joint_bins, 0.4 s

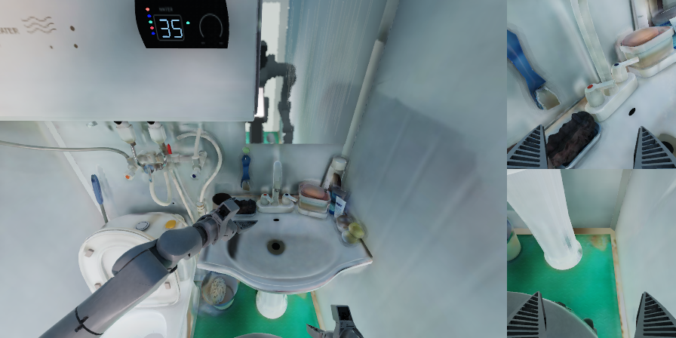R joints -90 0 1 -116 1 -47 -1, 299 -242 -102, 49 -2 -87, -2 -100 1, 119. L joints 59 40 21 -133 -8 40 -7, 556 55 228, 78 -45 -43, -61 -69 -38, 111. Base. Camera 46 25 744, 84 -1 -54, -1 -100 0

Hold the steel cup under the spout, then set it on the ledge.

128 128 128 128 128 128 128 253 188 117 71 134 81 80 161 237 128 128 128
